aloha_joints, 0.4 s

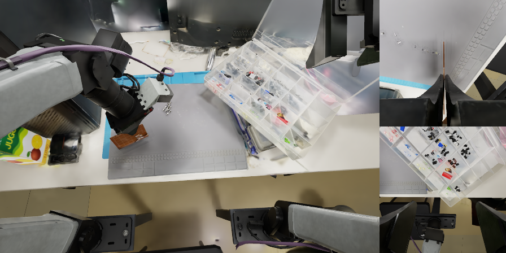R joints -11 85 110 -88 -5 -11, 271 -272 308, 46 1 -89, 2 -100 0, 87. L joints -18 91 63 -57 17 45, 248 125 79, 0 -30 -95, -89 -43 14, 2. Camera 56 -5 543, 39 -4 -92, -5 -100 3
[-0.309, 1.593, 1.106, -0.992, 0.289, 0.782, 0.02, -0.187, 1.488, 1.915, -1.532, -0.095, -0.189, 1.00]

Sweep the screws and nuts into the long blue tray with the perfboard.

[-0.350, 1.620, 1.178, -1.173, 0.349, 1.150, 0.00, -0.187, 1.488, 1.915, -1.532, -0.095, -0.189, 1.00]
